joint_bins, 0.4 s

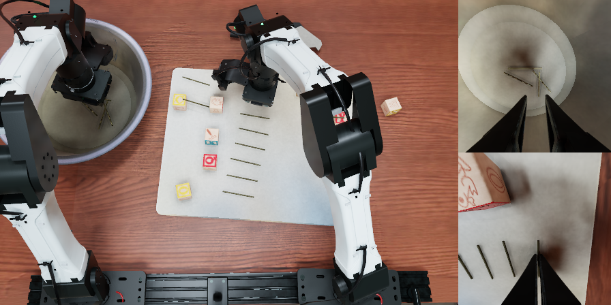R joints 22 136 106 -61 1 -55, 422 -89 16, 0 -1 -100, 97 -25 0, 3. L joints 4 119 91 -62 -2 18, 392 278 70, -1 3 -100, -25 -97 -2, 27. Camera 16 -7 856, 31 -1 -95, -1 -100 1

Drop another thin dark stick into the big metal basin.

128 122 145 113 127 126 0 138 127 148 100 129 146 70
